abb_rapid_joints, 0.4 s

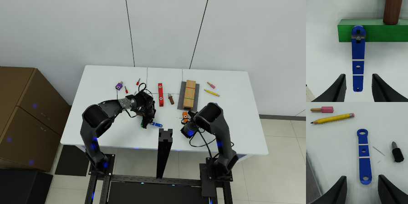R joints 48 120 -32 91 -62 -4, 298 -268 26, 65 -57 -50, -66 -75 -1, 39. L joints -42 103 -66 -7 53 -115, 232 57 87, -4 -16 -99, 97 -25 0, 32. Camera -179 21 1016, 49 3 -87, 4 -100 -1
T_ROB_R: MoveAbsJ [48.0,119.9,-32.0,91.4,-62.2,-4.2], vmax, fine, tool0;
T_ROB_R: g_MoveTo 39.0;
T_ROB_L: MoveAbsJ [-42.1,103.0,-66.0,-7.3,52.6,-115.1], vmax, fine, tool0;
T_ROB_L: g_MoveTo 32.0;

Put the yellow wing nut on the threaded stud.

T_ROB_R: MoveAbsJ [49.8,122.4,-31.2,91.1,-65.0,-0.6], vmax, fine, tool0;
T_ROB_R: g_MoveTo 39.8;
T_ROB_L: g_MoveTo 32.9;
